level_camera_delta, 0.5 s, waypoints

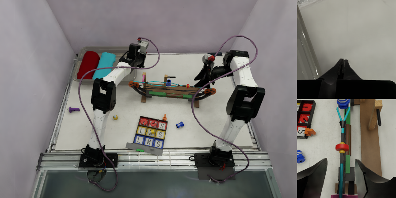R 243 733 535, -92 39 8, 13 10 99, 43. L -55 837 772, 31 57 76, 92 0 -38, 0. Camera 944, -2 86 51, 100 2 0

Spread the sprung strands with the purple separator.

R500500500500500500501 L496513492495500502500
